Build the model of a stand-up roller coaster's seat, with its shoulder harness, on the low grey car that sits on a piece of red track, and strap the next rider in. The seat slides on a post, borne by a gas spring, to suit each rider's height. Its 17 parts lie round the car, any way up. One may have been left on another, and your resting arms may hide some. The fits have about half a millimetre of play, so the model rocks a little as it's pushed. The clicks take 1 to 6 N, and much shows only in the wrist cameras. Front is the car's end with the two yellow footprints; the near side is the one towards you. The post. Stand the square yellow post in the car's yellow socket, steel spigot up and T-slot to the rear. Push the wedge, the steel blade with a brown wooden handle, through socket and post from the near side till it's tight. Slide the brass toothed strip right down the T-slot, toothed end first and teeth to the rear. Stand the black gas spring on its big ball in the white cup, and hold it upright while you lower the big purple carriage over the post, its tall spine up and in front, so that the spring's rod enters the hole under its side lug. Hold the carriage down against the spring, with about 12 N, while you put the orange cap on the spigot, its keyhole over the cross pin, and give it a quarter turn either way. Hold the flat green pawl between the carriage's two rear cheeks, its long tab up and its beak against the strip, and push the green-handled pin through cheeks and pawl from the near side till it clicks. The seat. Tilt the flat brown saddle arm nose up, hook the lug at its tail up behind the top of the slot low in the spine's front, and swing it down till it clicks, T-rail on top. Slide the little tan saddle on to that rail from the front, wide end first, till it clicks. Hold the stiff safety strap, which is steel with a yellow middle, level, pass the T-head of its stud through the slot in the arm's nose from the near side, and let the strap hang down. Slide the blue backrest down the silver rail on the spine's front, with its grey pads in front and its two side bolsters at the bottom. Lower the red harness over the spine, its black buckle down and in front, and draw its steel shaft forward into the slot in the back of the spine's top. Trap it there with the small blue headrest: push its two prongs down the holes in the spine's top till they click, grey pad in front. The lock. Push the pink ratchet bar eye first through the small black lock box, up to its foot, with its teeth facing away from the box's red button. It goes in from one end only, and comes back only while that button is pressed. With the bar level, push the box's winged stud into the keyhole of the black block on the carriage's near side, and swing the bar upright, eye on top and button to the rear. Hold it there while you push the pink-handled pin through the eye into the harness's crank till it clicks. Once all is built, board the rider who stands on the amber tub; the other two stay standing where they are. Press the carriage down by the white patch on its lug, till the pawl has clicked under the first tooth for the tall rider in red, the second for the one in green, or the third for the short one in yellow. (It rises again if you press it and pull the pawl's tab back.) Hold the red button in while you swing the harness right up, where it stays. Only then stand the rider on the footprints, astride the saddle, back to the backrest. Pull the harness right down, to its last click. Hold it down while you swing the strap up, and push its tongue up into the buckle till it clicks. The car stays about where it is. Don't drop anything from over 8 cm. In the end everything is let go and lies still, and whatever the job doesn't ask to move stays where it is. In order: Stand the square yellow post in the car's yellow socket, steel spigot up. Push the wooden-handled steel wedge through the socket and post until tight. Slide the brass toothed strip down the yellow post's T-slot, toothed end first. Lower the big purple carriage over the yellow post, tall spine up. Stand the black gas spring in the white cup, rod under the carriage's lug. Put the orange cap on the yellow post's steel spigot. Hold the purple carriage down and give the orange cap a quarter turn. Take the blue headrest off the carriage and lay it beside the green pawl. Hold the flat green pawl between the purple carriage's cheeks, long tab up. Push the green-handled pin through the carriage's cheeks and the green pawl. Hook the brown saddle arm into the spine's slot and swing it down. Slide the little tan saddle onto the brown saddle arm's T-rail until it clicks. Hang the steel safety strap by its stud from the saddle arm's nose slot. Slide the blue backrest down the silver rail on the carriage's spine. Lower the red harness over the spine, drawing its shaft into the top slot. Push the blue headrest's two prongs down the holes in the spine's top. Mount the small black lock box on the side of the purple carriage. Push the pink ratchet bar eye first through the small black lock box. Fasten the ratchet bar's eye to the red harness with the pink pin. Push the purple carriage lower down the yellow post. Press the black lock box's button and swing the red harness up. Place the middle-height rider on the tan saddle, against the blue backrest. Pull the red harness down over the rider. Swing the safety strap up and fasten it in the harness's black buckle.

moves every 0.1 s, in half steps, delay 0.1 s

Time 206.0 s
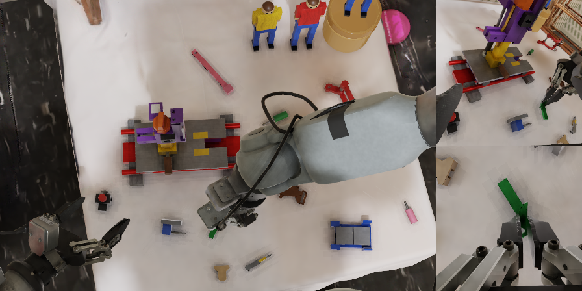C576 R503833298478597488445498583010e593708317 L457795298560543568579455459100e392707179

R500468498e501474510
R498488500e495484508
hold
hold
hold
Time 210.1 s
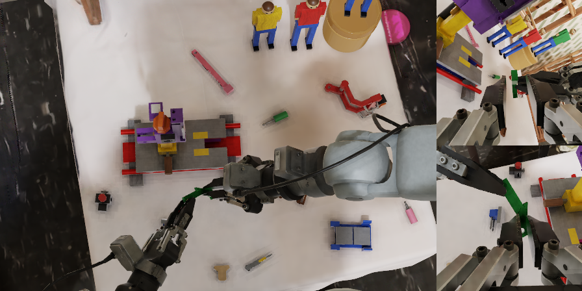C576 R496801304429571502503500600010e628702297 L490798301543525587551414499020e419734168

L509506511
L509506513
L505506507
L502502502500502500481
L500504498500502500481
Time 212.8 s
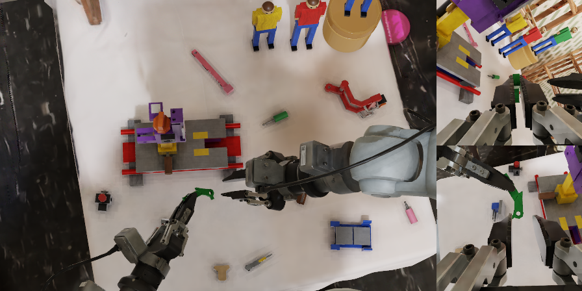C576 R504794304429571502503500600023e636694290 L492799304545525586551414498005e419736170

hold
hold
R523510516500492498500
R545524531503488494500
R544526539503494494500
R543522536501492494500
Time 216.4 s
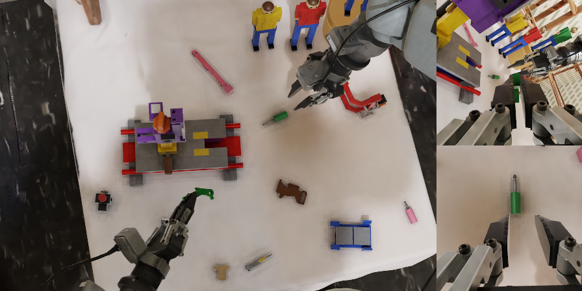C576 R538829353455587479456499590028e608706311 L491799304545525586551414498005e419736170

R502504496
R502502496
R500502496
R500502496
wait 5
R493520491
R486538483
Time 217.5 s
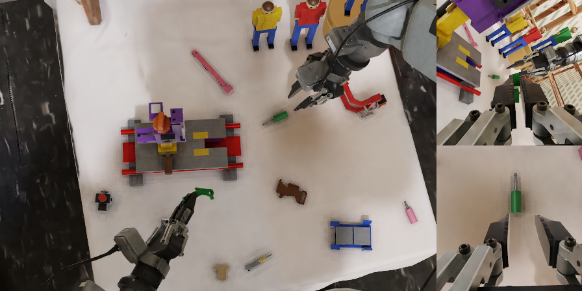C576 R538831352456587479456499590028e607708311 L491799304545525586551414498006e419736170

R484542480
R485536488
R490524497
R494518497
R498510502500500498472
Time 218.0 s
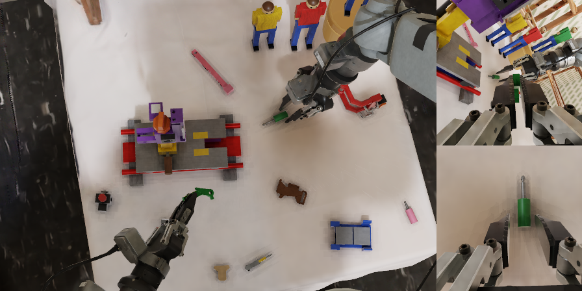C576 R535838349456587478455500589028e603712311 L491799304545525586551414498006e419736170

R500504502500500498472
R500500504500500500482
R502500504500500500489
R502498504500500500489
R500498502500502500489
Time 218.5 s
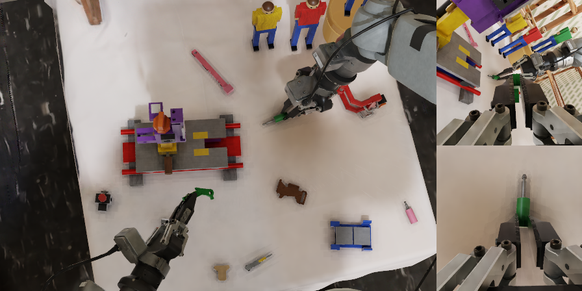C576 R534839349456587478455500589013e603712311 L491799304545525586551414498006e419736170

R500478502
R500456502
R497446506
R494446503
R492466501
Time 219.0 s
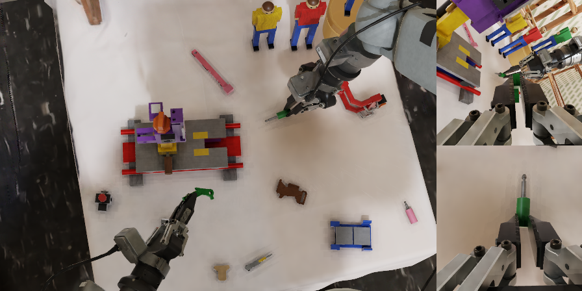C576 R535831349457587478456501590013e607708311 L491799304545525586551414498006e419736170

R494484501
R496496502
hold
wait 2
R500468502 L492508497503506506496
R500438502 L482518494505514513496
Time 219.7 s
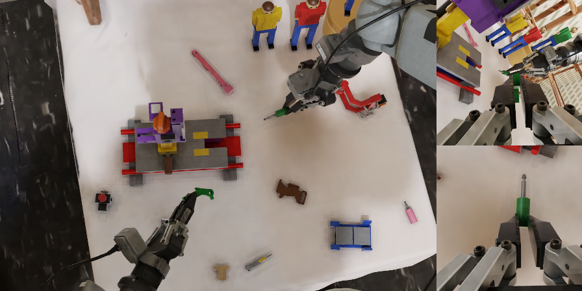C576 R535828348457587478456501590013e610705310 L491799303545524586552414497006e418735171

R498438504 L480520494503514512496
R492438501 L478518498503516512496
R494432497 L478518498505518515496
R496422502 L468522499504518517496
R494444501 L480514498503512510496
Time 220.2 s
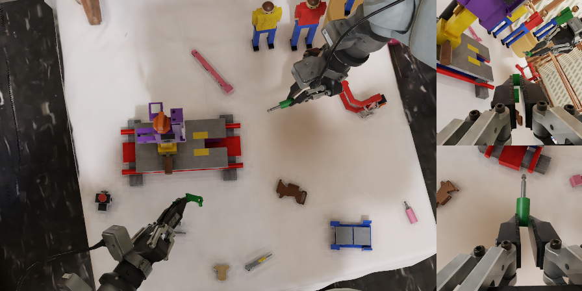C576 R535811349456587478456501590013e616697309 L486804302555528579560421486006e412733175

R494446499 L478512502503514510496
R496436496e523484486 L476512500505518513496
R496422500e528482483 L463514504506518517496
R492444501 L476510504503512510496
R485460490496510504490 L469508507505518515496
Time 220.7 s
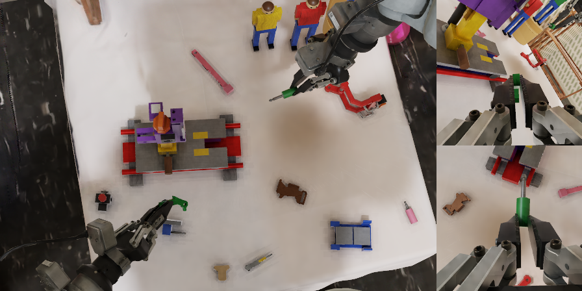C576 R534797349456587478456500590013e622692305 L480807302561531573565429475006e406730180

R480464478487522507490 L459510506506526521496
R477478470485528511490 L442504518508530525496
R473494467483532512490 L445498523508530525496
R472506457481532510490 L449488527508530525496
R472504459481532510490 L451484527508530523496
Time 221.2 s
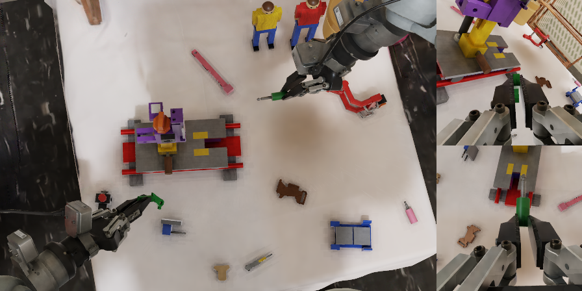C576 R528792343444580480480511597012e628692300 L469808304572540557568444454006e398725189

R468502461483532512490 L454478534510530523496
R472502461483532512490 L456478536510528525496
R472504457481532510490 L462472536508528523496
R470502459481532510490 L466468537508530523496
R468502459481532512490e522520464 L468466541510530523496
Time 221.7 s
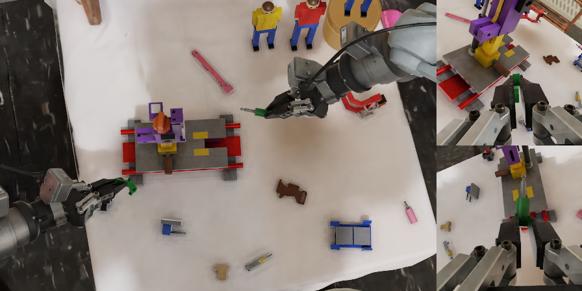C576 R520792334430571487508526596012e634695293 L460802311576552540562461432006e393722201

R470502459481532512490e522520464 L472464543510530525496
R470502457481532510490 L480464544508530525496
R470502457481532510490 L487460547508530523496
R468500457481532512490 L495462550510530521496
R470502459483532512490 L501464550510528521496
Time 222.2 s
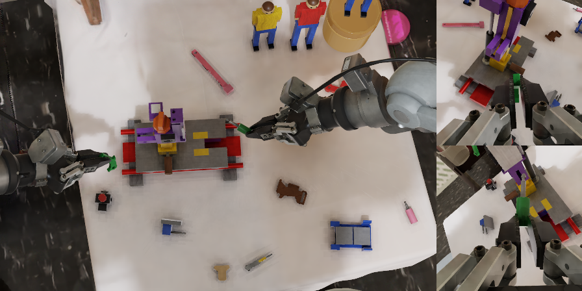C576 R513792326421562499533543584012e638698286 L455794321572566523547479415006e391720216

R468502459483532512490 L518472546508528523496
R468500457481532512490 L528476545508530523496
R468500457481532512490 L543486536508532523496
R468500459481532510490 L547498529508530523496
R468502457481530510490 L553508517508530523496
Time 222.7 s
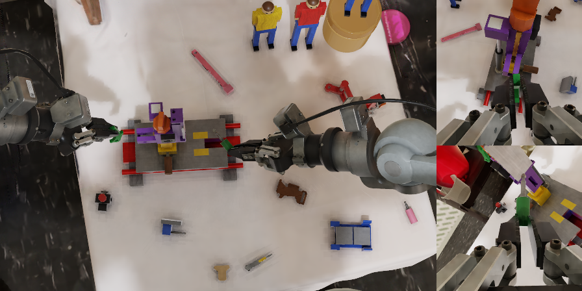C576 R505792319418555516551559563012e640702281 L462791330561579510526493404006e393719234

R464500454481530512490 L553512511508532523496e515484568
R466504454479532512490e494542479 L548512507506528519496e512482559
R466504454479532512490e492548479 L540512504506524517496
R466500460481534514490 L522508500503514508496
R466500460481534512490 L512500499
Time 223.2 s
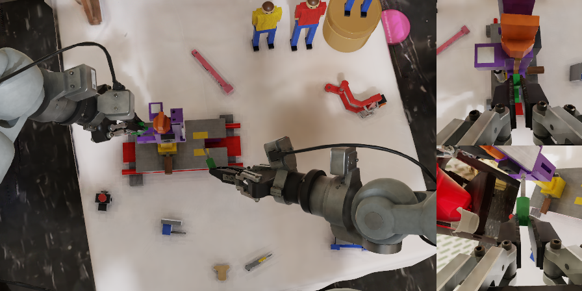C576 R497792311419549532558573535012e637712278 L472794331550587503506500400006e396718246

R466504460481532512490
R464506462481532512490
R454522479483524508490 Le494484503
R440530496487516507490 Le491482505
R459526512494512503490e462558482
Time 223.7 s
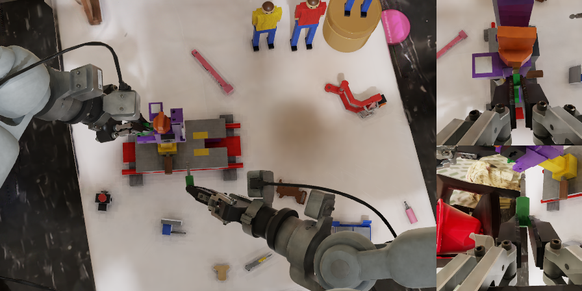C576 R486795306424548544557582510012e629726275 L472794331550587503505500400006e396717248

R462528520498506502490e466550481
R459534526
R457532530
R465528527
R480516518
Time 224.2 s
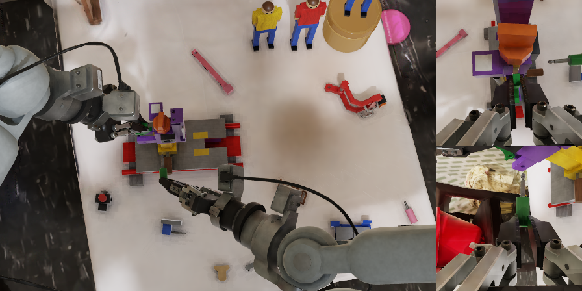C576 R476802311424547545556582508012e620737274 L472794331550587502505500400006e396716248

R484514515
R483514514e483518492 Le494486503
R481512514e483518490 Le494486503
R489512511
R491512507
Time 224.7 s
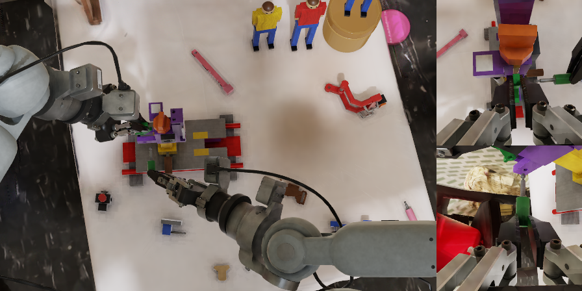C576 R472804314424547545556582508012e615741274 L471794332550587503506500400006e395714249

R489510507
R487508507
R489506509
R491506507
R496502504
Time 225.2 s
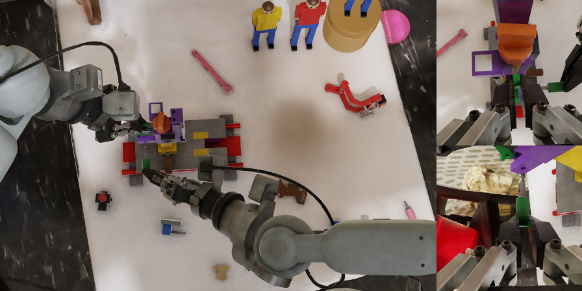C576 R469807315425548545557582508012e613742275 L472794331550587503505500400006e395714249

hold
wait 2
L504500498502498502496
L506502497504498504496
L507504495
L505508494
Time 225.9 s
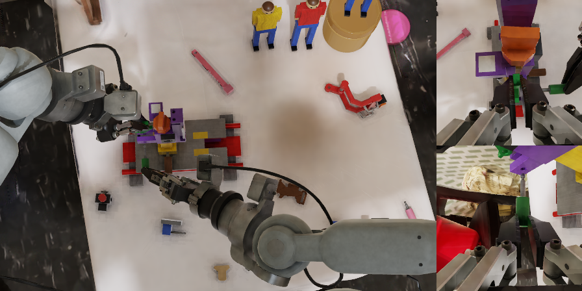C576 R469807315425548545557582508012e612743275 L472794332548587505506502400006e395714248

L500508498
L502508498
L502508498
L502508496
L500508498
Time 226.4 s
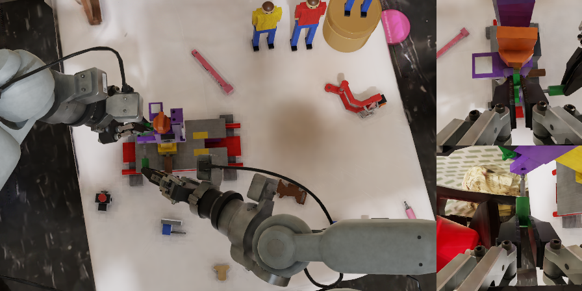C576 R469807315425548545557582508012e612743275 L472795331548588505507502400006e395714248

L500506498
L500504498
L500504498
L500504498
hold
hold
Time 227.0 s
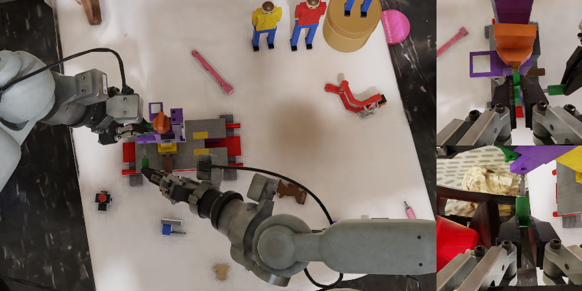C576 R469807315425548545557582508012e612743275 L472796331548588505506502400006e395714248

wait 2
L500506500
L500512500
L500516500
L500510500
L502508500
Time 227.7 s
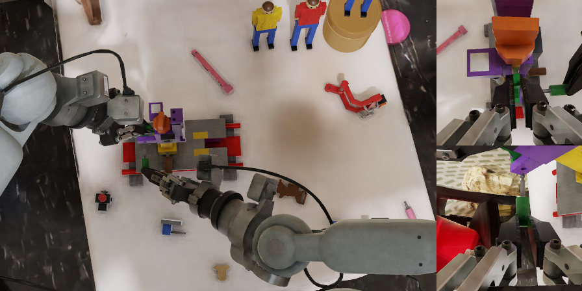C576 R469807315425548545557582508012e612743275 L472798331548588504507501400006e396715248

L502508500
L502506500
hold
hold
hold
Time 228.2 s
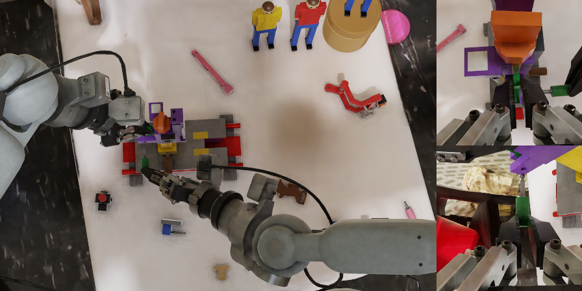C576 R469807315425548545557582508012e612743275 L472799331548588504507502400006e396716248

R502502500
R502504500504500500490
R502504502
R502504502
R502504500
R500504502
R500504502
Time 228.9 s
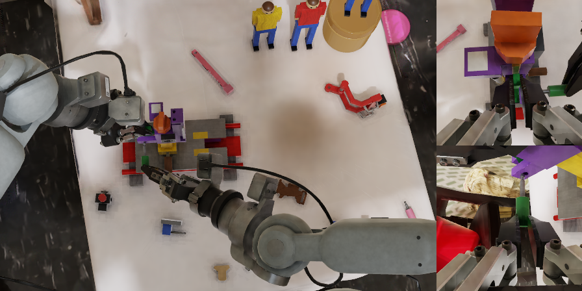C576 R469807316425547546557582509012e612743275 L472799331548588504507502400006e396716248

R500502504
R502500504
R502500504
R501500506
R503500506
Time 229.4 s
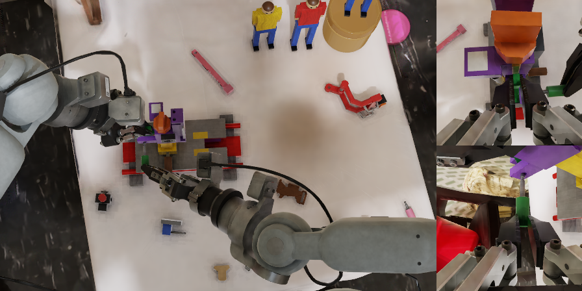C576 R469807317425547546557582509012e612743275 L472799331548588504507502400006e396716248

R503500506
R501500506
hold
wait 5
R499500508
R499500514
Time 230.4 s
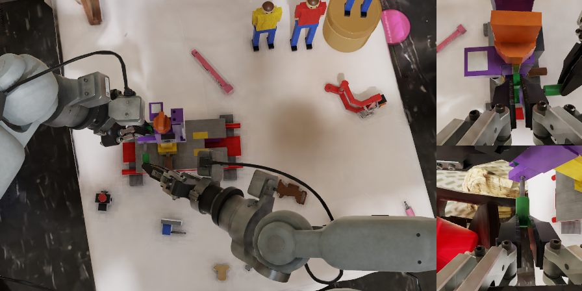C576 R469807318425547546557582509012e612742275 L472799331548588504507502400006e396716248

R498500518
R498500516
R498498516
R498498518
R499498514
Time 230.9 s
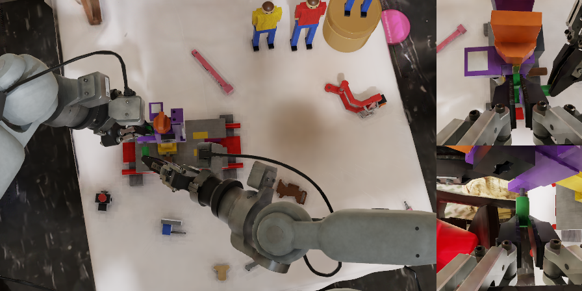C576 R469807321425547546557582509012e611742276 L472799331548588505506502400006e396716248

R501498512502502500490
R501498514
R502496518
R502496520
R502494520
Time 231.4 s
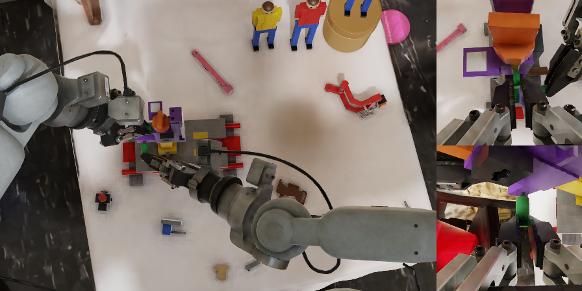C576 R469807322424547545556582509012e611742277 L472799332548588505507502400006e396716248

R504494519
R504494519
R504494517
R502494516
R502494516
R502494516
R503496514
R503496514
R503496514
R503496512
R503496512
R503496512
R503496512
R503496510
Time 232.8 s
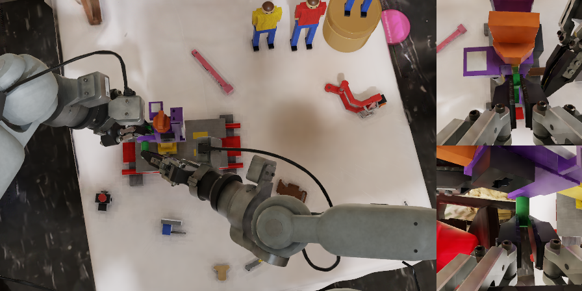C576 R469807323424547545557582509012e611742277 L472799331548588505507502400006e396716248

R501496508
R501496508
R501496506
R501496506
R501496506
R501496506
R501496506
R501496506
R501496506
R501496506
R502498504 L500502500500502500516
R500500500500500500490 L500502500500502500516
R500500500500500500517 L488482499500500500513
R500500502500500500517 L476464500500500500505
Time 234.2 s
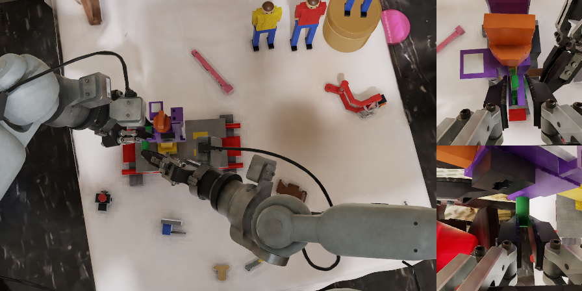C576 R469807323424547546557582509013e611742277 L473799331548588504505501400017e396715248

R500500500500500500514 L481468504
R510500477 L487472505
R521498466 L490474499
R522498462 L486472503
R512502465 L490480503
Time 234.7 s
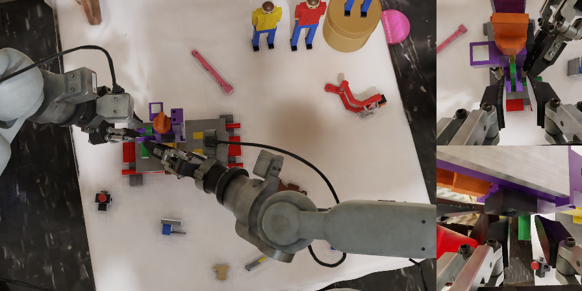C576 R473803326425546548556582510028e614740277 L468792330548588503505501400020e394712247

R507504467 L496490504
R509504467 L498496502
R511506467 Le494488501
R509506467 Le494486501
R509506469
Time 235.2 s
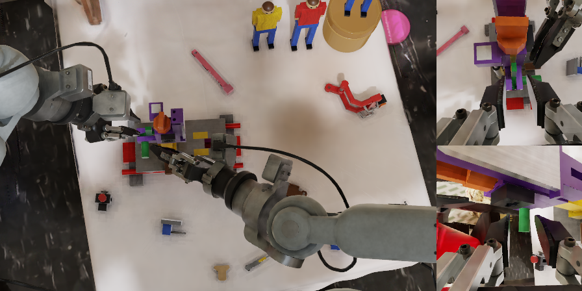C576 R475801324425545548556582510028e617738276 L468791331548588504506501400020e393711247

R509506467
R505508470
R501512472
R498512476
R498512476
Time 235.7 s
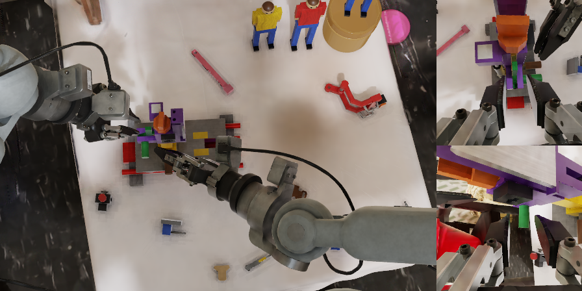C576 R477800323425545548556582510028e619737276 L467791331548588504505501400020e393710247

R498512476
R498512476
R500510482
R499506490
R499504494
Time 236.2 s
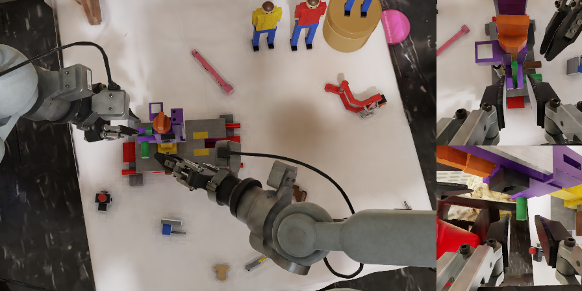C576 R477802320425547546556582509028e619737275 L468791331548588504505501400020e393710247

R500502496
hold
hold
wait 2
R517510490507492495500
R532522479513486487500
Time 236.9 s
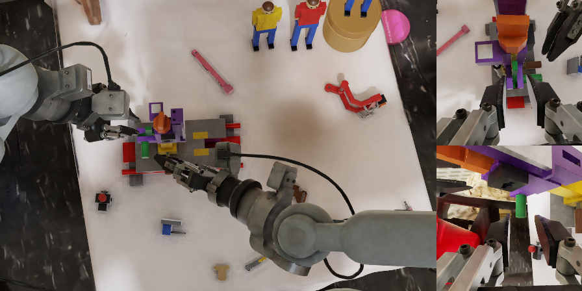C576 R477802319424547545557581512028e620736275 L468791331548588504505501400020e393710247

R553528477518480484505
R558526480520476484505
R543516492513486489500
R541516494513486487500
R551516489519480486500
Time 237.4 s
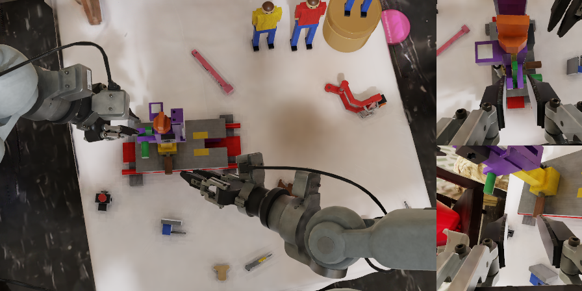C576 R489808313423551539563570532032e628728275 L468791331548588504505501400020e393710247

R545514496513486489500e525476492
R543518494513486489505
R553516491519480486505
R549518497513486487500
R545518496513486489500
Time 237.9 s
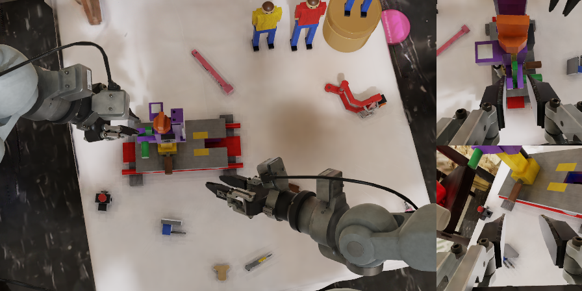C576 R501813311424554536565558549036e633722274 L468791331548588504505501400020e393710247

R551516493519480486500
R549520497513486487500
R544516498513486489506
R553518495517480486506
R546518499511486487500
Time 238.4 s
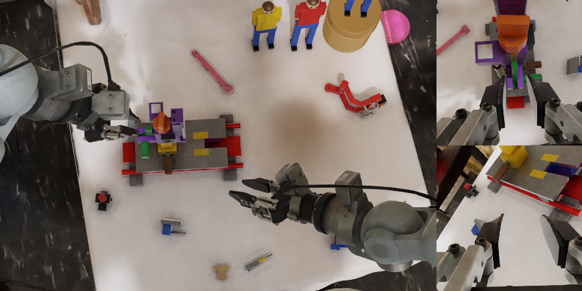C576 R514818309425558531561542568041e638715274 L468791331548588504505501400020e393710247

R544516500513486489500
R553516497519478486500e515478487
R548518501513486487500e513484487
R546518501513488489500
R553520495519480486500
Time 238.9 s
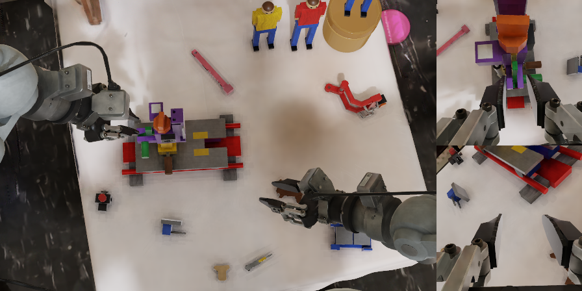C576 R524821307427562528554527580042e642709272 L468791331548588504505501400020e393710247

R548518501513486489500
R546518501511486489500
R550518501517482488500
R546516503513488489500
R538514502511488491500
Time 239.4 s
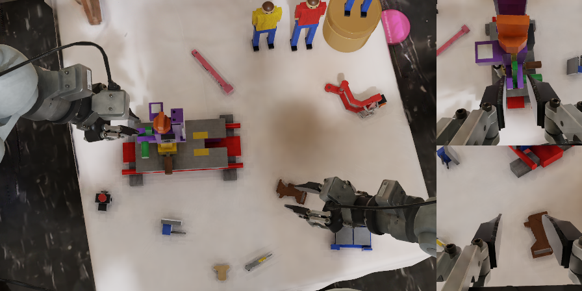C576 R538827307431567527544510589042e644705271 L468791331548588504505501400020e393710247

R534512501513486491500
R538514504513488489500
R530510503509490493500
R516504504504494496500
R516504506506496497500
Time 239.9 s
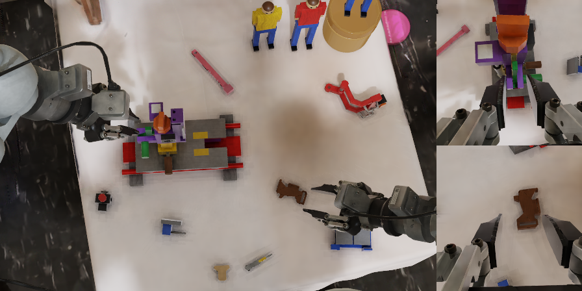C576 R545830306433570525536500593042e645703270 L468791331548588504505501400020e393710247

R514504503506494497500
R516504502504494496500
R514504501504496496500
R512504503506496497500
R512504503506494497500
